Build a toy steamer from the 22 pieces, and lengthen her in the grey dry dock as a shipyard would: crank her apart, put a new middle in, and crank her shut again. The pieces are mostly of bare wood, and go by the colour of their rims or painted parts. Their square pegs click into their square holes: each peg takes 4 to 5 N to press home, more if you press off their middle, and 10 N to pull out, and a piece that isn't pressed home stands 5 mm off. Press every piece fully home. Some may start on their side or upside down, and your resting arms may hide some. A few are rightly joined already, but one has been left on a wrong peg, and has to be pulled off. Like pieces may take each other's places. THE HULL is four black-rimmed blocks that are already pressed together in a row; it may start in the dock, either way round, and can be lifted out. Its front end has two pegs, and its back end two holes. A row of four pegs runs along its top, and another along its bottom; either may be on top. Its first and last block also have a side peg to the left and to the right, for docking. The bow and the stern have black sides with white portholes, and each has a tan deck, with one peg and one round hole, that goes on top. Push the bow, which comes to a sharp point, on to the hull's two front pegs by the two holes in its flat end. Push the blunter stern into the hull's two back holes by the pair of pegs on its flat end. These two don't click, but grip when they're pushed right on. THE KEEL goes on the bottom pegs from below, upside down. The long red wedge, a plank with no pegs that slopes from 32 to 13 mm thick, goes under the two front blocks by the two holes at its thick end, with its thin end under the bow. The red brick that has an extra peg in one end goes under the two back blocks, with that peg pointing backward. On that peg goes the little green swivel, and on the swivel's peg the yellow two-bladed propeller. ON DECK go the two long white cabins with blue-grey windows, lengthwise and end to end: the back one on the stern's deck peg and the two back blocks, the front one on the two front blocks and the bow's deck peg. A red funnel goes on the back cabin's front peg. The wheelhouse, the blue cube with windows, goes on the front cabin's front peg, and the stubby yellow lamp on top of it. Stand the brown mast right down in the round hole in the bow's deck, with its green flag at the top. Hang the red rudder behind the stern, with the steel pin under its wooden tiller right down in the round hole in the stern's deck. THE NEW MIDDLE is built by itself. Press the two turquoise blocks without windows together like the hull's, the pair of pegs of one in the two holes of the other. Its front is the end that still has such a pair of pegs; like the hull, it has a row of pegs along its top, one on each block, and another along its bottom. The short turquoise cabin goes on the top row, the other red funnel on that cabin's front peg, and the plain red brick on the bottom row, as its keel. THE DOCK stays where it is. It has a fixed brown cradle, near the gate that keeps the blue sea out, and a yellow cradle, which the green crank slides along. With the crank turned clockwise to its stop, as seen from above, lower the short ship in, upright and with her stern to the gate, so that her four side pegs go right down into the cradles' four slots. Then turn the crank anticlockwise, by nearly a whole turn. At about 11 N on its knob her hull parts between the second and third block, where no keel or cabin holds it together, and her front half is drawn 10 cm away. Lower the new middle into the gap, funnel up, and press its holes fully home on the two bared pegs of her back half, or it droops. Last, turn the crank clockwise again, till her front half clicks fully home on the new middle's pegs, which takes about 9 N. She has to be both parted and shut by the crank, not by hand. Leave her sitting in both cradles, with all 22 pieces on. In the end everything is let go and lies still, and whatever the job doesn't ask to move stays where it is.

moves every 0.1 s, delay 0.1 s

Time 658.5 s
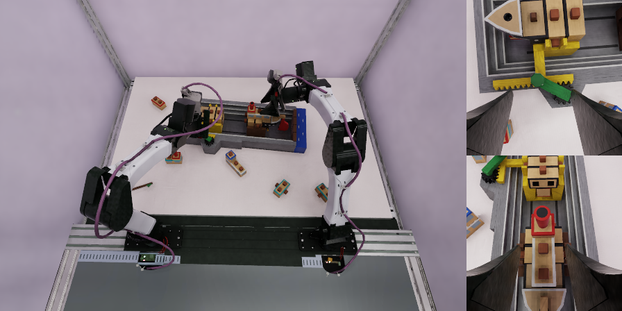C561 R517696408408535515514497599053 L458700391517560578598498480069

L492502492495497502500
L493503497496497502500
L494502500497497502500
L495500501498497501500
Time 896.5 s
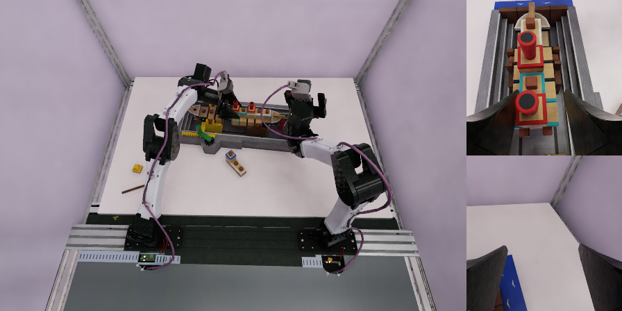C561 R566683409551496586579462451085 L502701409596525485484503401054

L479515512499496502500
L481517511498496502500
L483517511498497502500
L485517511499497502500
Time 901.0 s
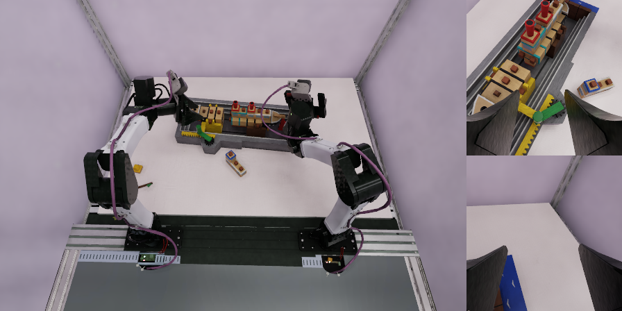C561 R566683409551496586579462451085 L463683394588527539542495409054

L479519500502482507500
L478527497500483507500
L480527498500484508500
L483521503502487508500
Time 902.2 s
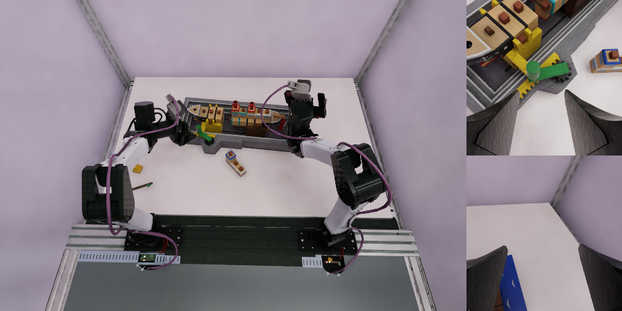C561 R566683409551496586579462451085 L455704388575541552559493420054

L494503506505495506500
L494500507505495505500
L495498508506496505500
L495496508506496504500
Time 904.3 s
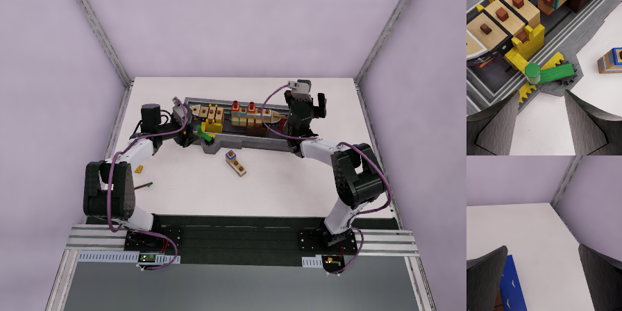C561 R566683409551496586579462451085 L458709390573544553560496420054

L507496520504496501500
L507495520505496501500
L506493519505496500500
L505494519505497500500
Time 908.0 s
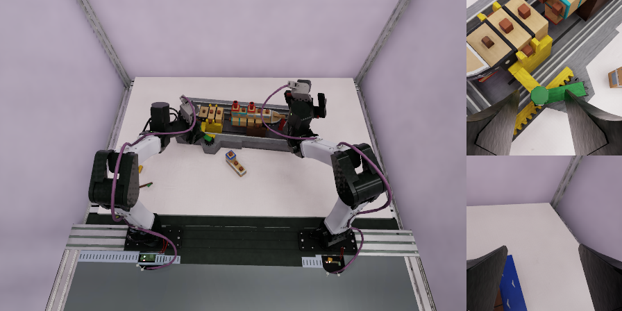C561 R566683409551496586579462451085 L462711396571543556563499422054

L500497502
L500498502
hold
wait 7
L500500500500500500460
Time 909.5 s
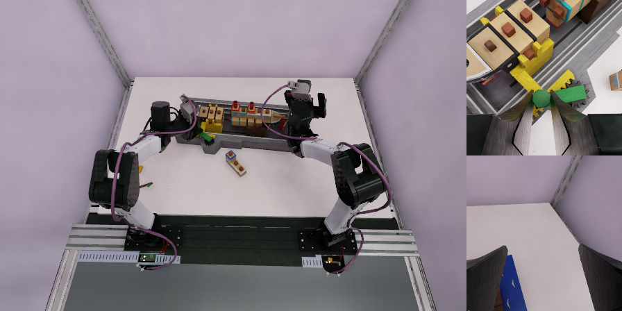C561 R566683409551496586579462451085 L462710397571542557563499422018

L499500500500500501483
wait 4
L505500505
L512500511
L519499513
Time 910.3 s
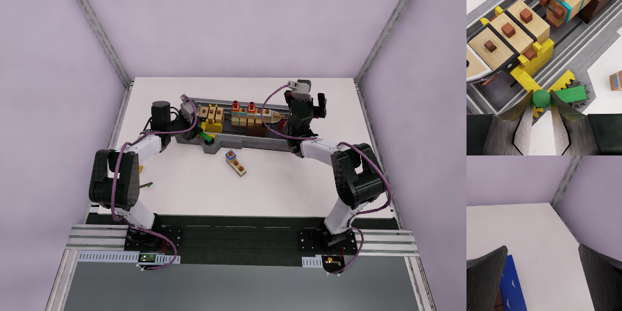C561 R566683409551496586579462451085 L463710398571543557563500422018

L522499513
L524499508
L525500505
L526499501
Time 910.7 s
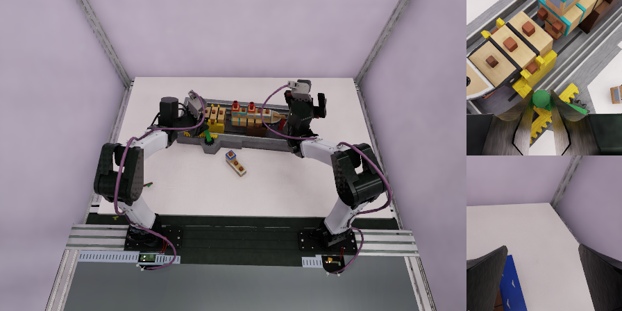C561 R566683409551496586579462451085 L470710401570544556563500422018

L527499498
L527499493
L527500489
L523500486501501498490
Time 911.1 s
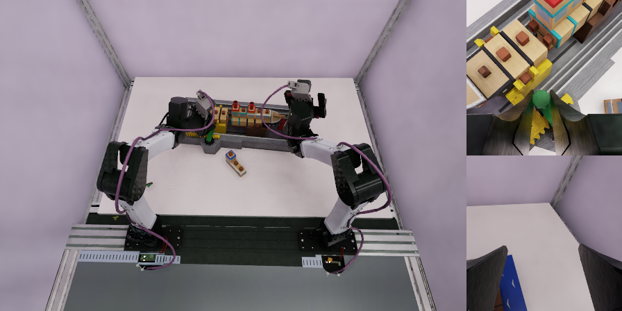C561 R566683409551496586579462451085 L477710400569544557563500423018

L519500485
L514500485
L513500484
L521508465495506497490
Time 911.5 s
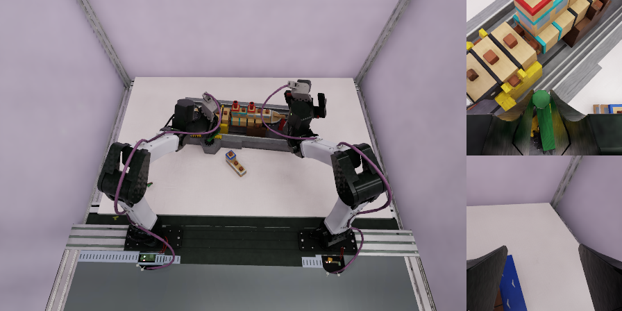C561 R566683410551496586579462451085 L480710398569544558564500423018

L530516446488513495490
L533521433482519494490
L534526425476522493490
L532528426474522493490
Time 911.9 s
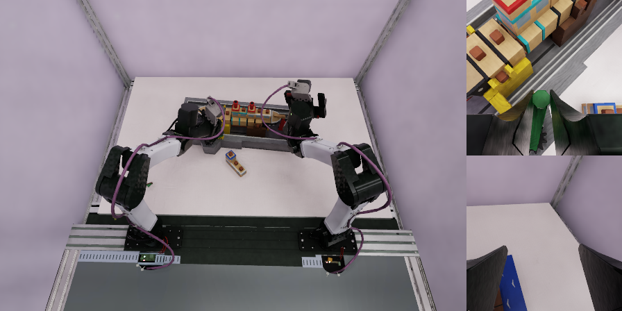C561 R566683410551496586579462451085 L483710393570544556562500422018

L532529422472523493490
L531529425472523493490
L531529426473522493490
L530529427473522493490
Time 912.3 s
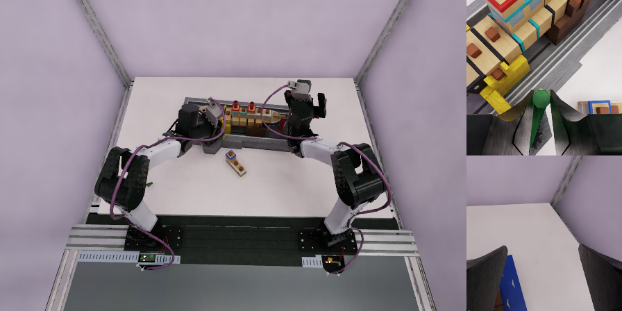C561 R566683410551496586579462451085 L484710391571545554561499420018

L530529431474521493490
L520521455483513494490
L511513479492506496490
L504506490498501497490
L498499501503496498490
L499500500503496498490
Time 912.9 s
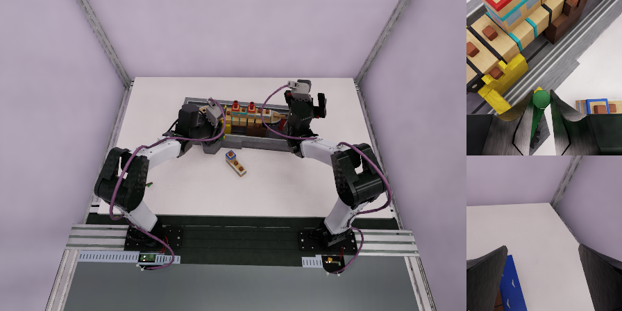C561 R566683410551496586579462451085 L484710391571545554561499421018

L499500499502497498490
L500500497502498498490
L500500497
L500500496
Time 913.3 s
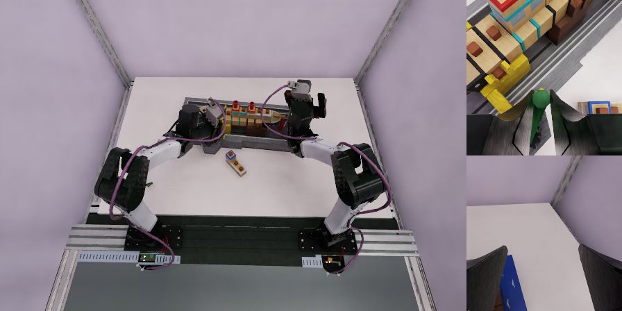C561 R566683410551496586579462451085 L484710392570544556563500422018

L501500496
L501500496
L501500496
L501500495
L501500495
L501500496
L501500496
L501500495
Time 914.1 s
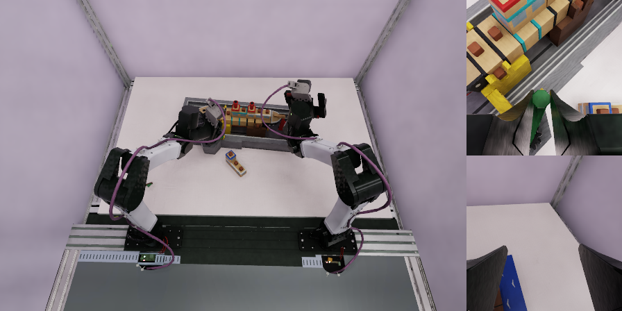C561 R566683410551496586579462451085 L484710392570543557563500423018

L501500495
L501500495
L500500497500501499506
L500500499500500500500
L500500500500500500518
L499500501500500500517
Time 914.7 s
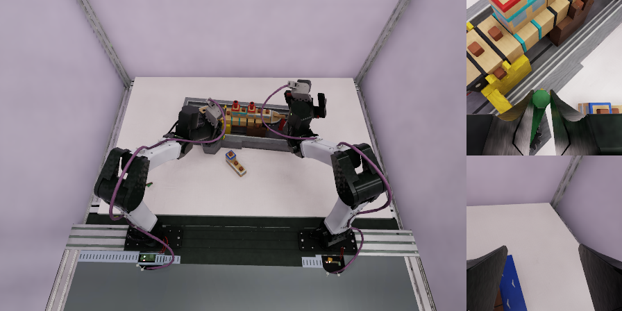C561 R566683410551496586579462451085 L484710392570543557564500423020

L500500500500500500535
L499500500500500500523
L499501500500500501516
hold
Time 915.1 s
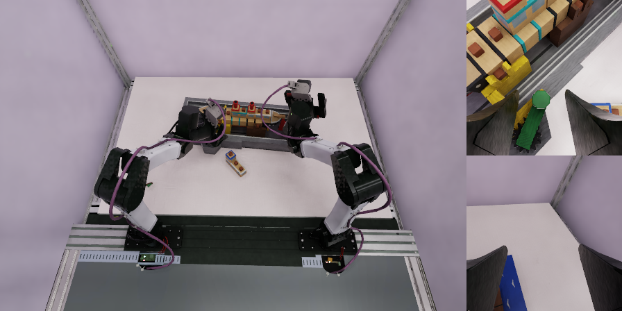C561 R566683410551496586579462451085 L484710392570543557563500423056

hold
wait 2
L499500499499500500514
L498499499499500500514
L494494495499500500510
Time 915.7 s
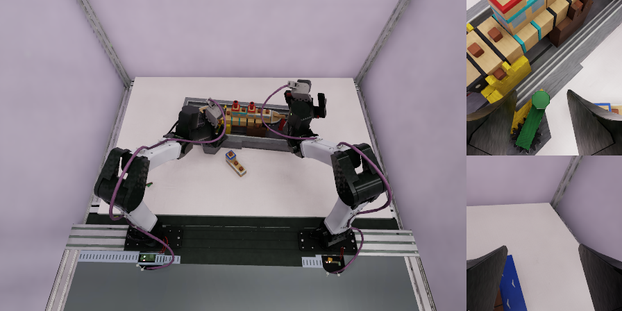C561 R566683410551496586579462451085 L484710392570543557563500423069

L489489491
L480481485
L474474478
L473479478
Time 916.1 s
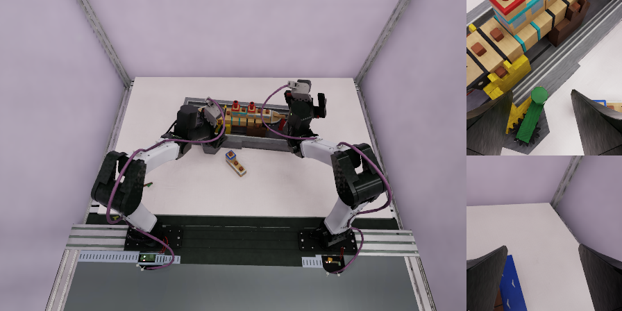C561 R566683410551496586579462451085 L481704390569542559564501423070

L477489478497502501500
L487503482495503502500
L492512486494503502500
L495514488495502502500
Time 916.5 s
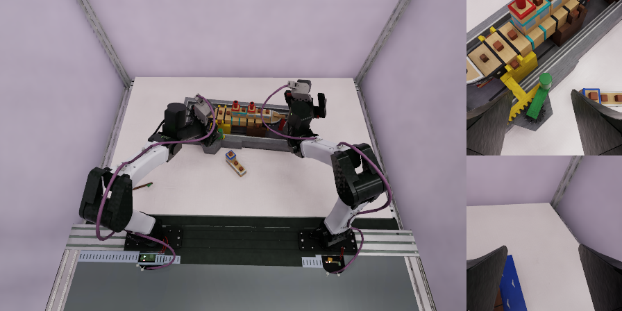C561 R566683410551496586579462451085 L476699387569541560565502424070

L496511490496502501500
L496509492497502501500
L497506493497502501500
L497506493497502501500
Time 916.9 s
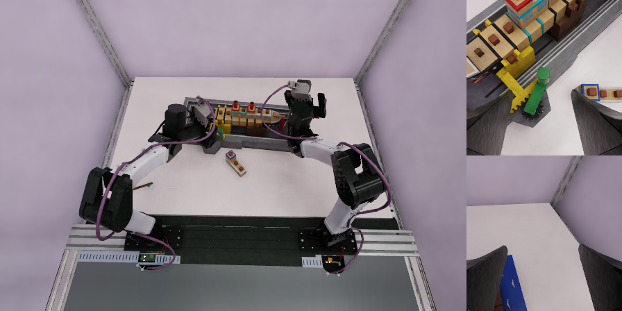C561 R566683410551496586579462451085 L476700387569542559565501424070

L497505493497502501500
L497504494
L497504494
L497503495
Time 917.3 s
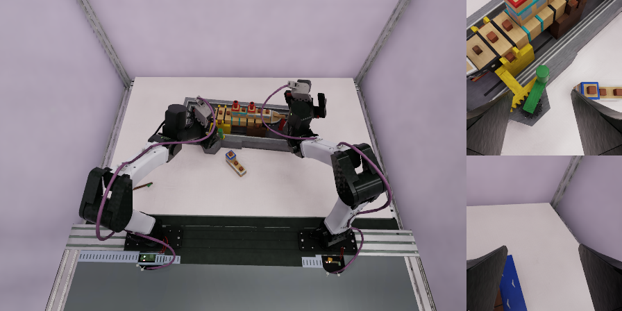C561 R566683410551496586579462451085 L476701386569543559565501424070

L498503495
L498503495
L498502495
L497502495
L498503495
L498502495
L498502495
L498502495
L498502495
L497502495
L498502496
L498501497
L498500497
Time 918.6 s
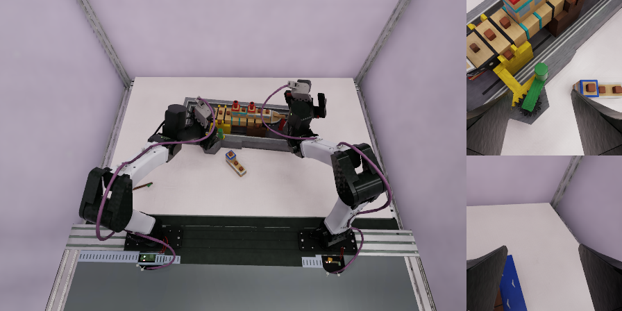C561 R566683410551496586579462451085 L476701386569544557564500423070

L498500498
L498504483501501499514
L498508469502500498514
L499508469502500498510
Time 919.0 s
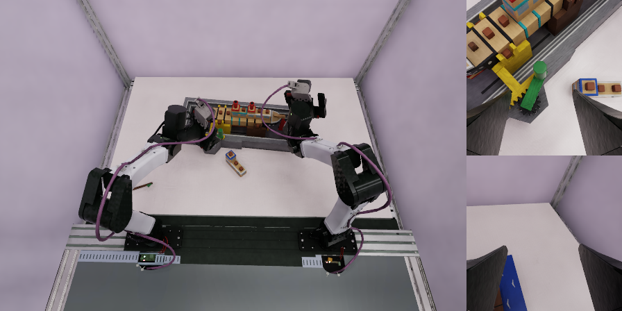C561 R566683410551496586579462451085 L475704382569545557564500423083

L506506470505500496500
L512506473507499494500
L511511473506498494500
L520510481507497492500
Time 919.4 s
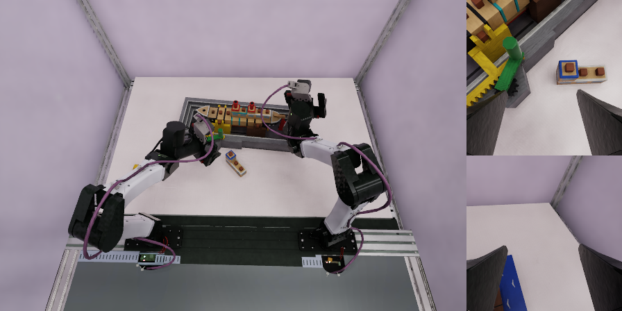C561 R566683410551496586579462451085 L477708369572542555560501420084

L526503495510496489500
L528502502510495488500
L525502508509495488500
L520498513508494489500
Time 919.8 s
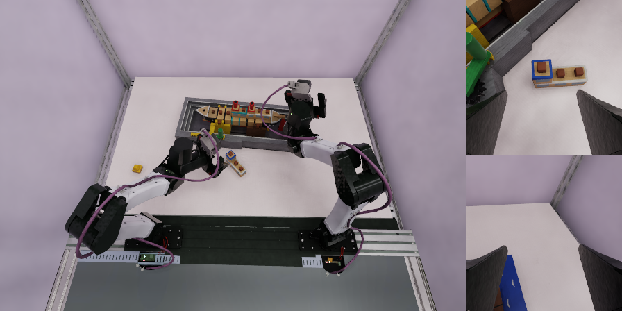C561 R566683410551496586579462451085 L485712365575534556560501420084

L518493514508495489500
L516493512506496490500
L513494509505496492500
L510497507504496493500
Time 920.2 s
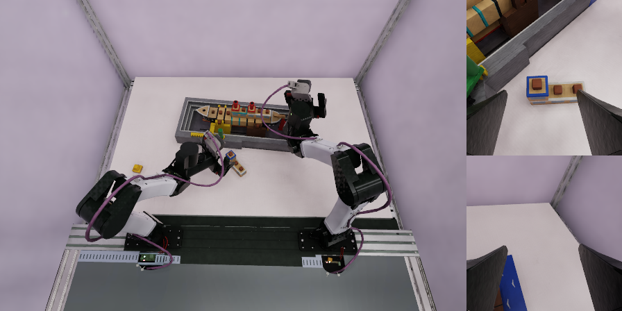C561 R566683410551496586579462451085 L490712367577525559561501421084

L509498506503497494500
L508499506502497494500
L508501506501497495500
L507500505501497495500
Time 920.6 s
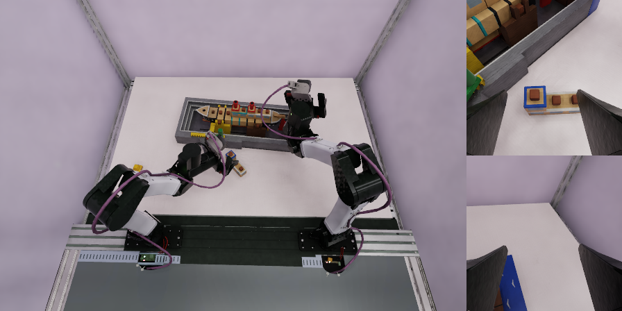C561 R566683410551496586579462451085 L492711368577521560561501421084

L505499504501497496500
L502498504501497497500
L501498504501497497500
L501499503500497498500
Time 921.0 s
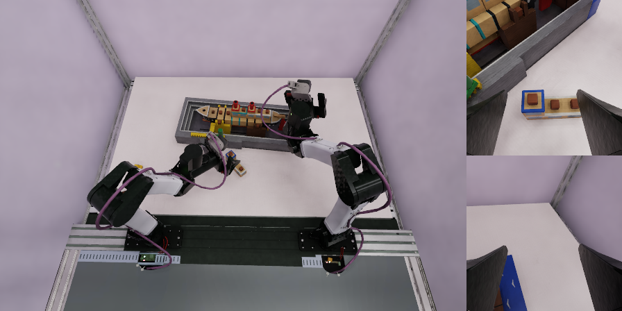C561 R566683410551496586579462451085 L493711369577519560561501421084

L501500503500498498500
L500501502
L501501502
L500501502
L501501502
L501501502
L500501502
L500501502
L501501502
L502508503
L503515504499498498500
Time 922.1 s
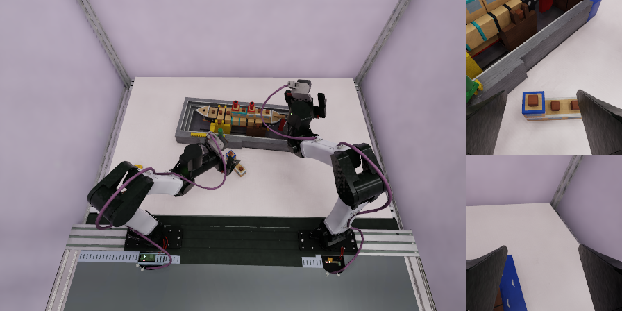C561 R566683410551496586579462451085 L494711369577518561562501421084

L503522504499497498500
L503523503500497498500
L502519502501497498500
L501508502502498497500
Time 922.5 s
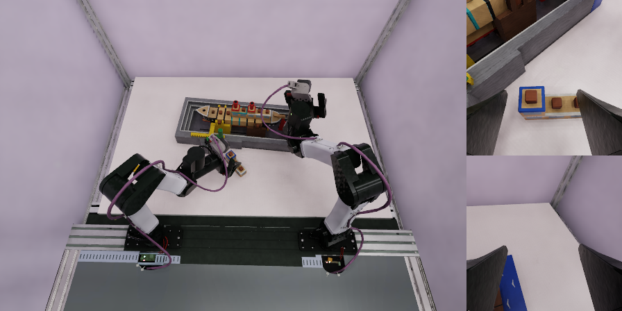C561 R566683410551496586579462451085 L494719369577521560562500421084

L500505503502498497500
L500504502502498497500
L499508502501498497500
L499512501500498498500
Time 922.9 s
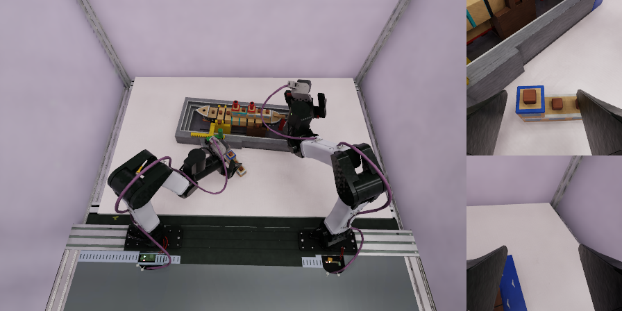C561 R566683410551496586579462451085 L495721370577519561562501421084

L499509500500498498500
L498509500
L498511499
L498511499
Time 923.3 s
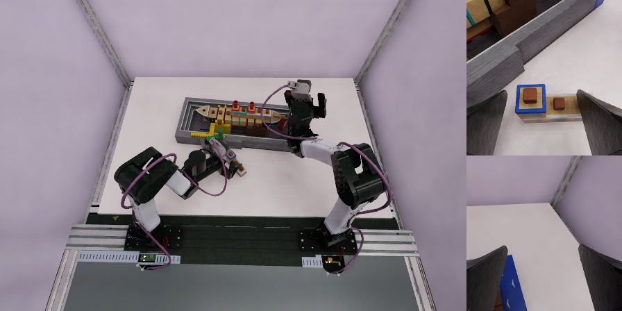C561 R566683410551496586579462451085 L495722370577516561562501421084

L497511498498498500500
L497510498497498500500
L497510497497498501500
L497510498497498501500
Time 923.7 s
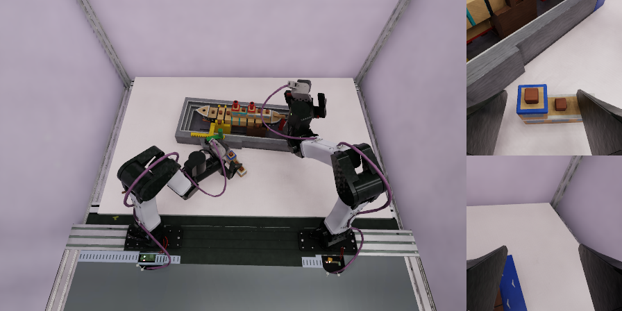C561 R566683410551496586579462451085 L495722371577515562562501422084

L497510498497498501500
L497510498497498501500
L497510498497498501500
L497510498497498501500
L497509497497498501500
L499506498
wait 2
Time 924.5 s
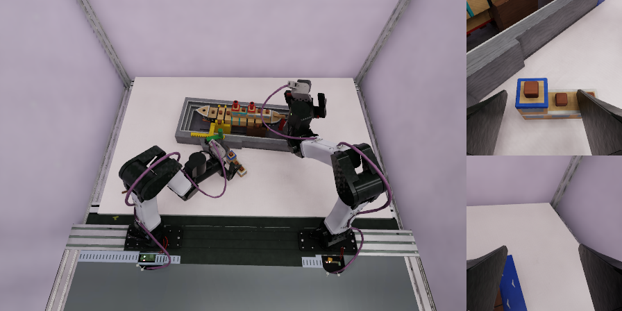C561 R566683410551496586579462451085 L495724370576517562563500423084

hold
hold
hold
L500501500500500500460
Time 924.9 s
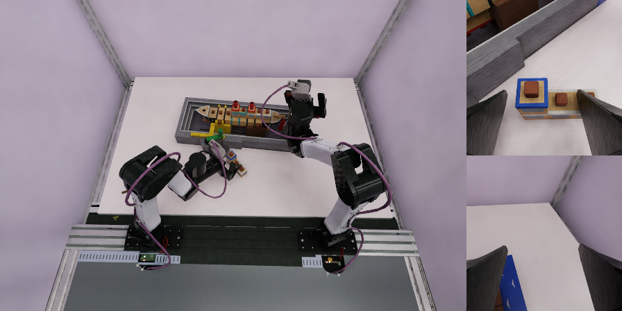C561 R566683410551496586579462451085 L495724370576517563564500423084

L500501500500500500460
L499501500500500500460
L498501501500500500460
L498501501500500501460
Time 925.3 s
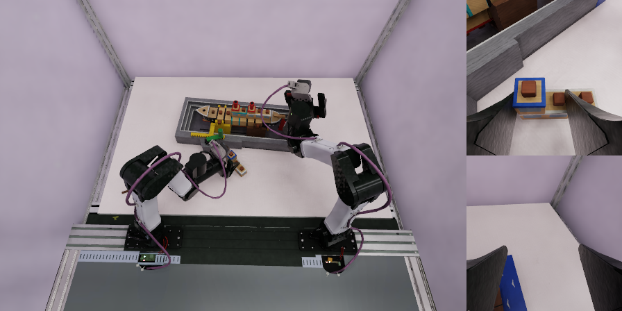C561 R566683410551496586579462451085 L495724370576517563563500423054

L498501501500500501460
L498501501
L498501501
L498501501
L498501501
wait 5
L500495499
L500489500
L499477500
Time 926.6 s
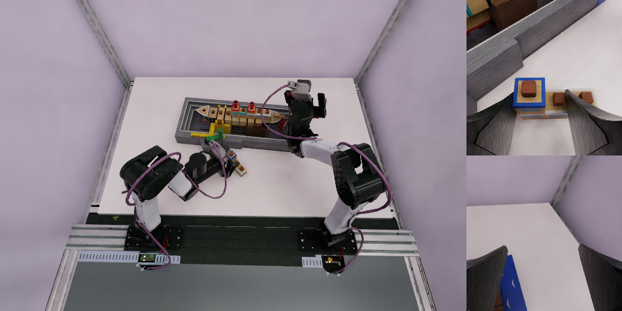C561 R566683410551496586579462451085 L495724370576518562563500423054

L499465501501499499490
L496449504502497498490
L494438508504496497490
L488431512503493497490
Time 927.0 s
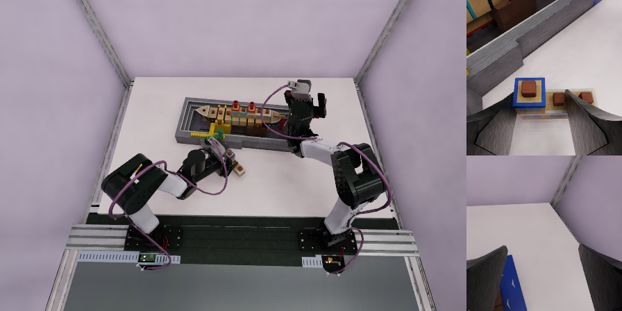C561 R566683410551496586579462451085 L493716368576521562564499423054

L482427517503489497490
L476430523502485498490
L473434528500482499490
L472444540499478499490
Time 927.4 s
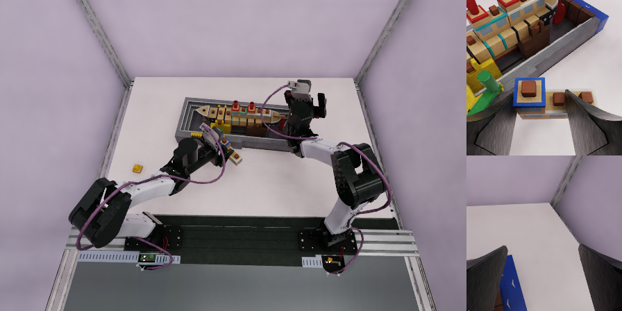C561 R566683410551496586579462451085 L487695372569518570571501429054

L472451548499475499490
L473460550500474498490
L475466550501475497490
L478471546501477497490
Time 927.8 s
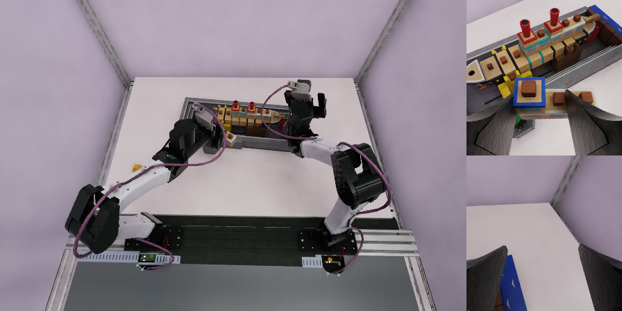C561 R566683410551496586579462451085 L480686385553522582584502446054

L478472547503478496490
L478470549505478495490
L480471547506480494490
L482479548507481494490
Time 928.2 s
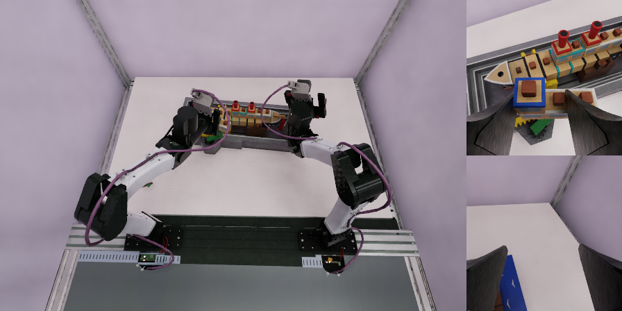C561 R566683410551496586579462451085 L473685397536525590593503462054

L485486548507483494490
L488488546508484494490
L491487544510486493490
L493480539512488492490
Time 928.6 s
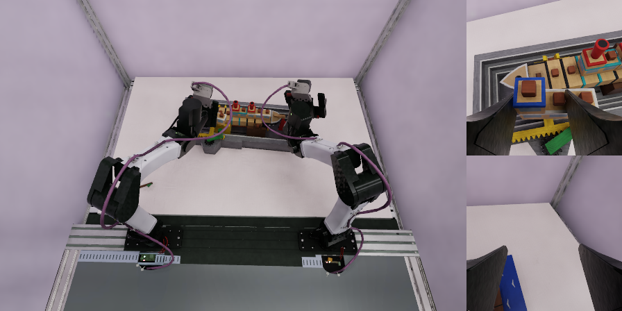C561 R566683410551496586579462451085 L469693408523530592596505474054

L496474535513490492490
L497471532514492492490
L498469529514493492490
L499468524513494492490
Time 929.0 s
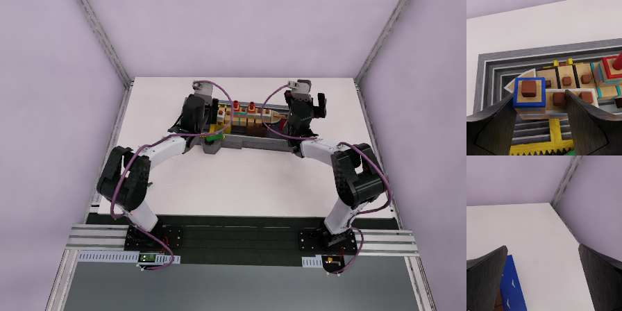C561 R566683410551496586579462451085 L468696413518529594598505479054

L499469523512494492490
L500469522512494492490
L499470523512494492490
L499472523512494492490
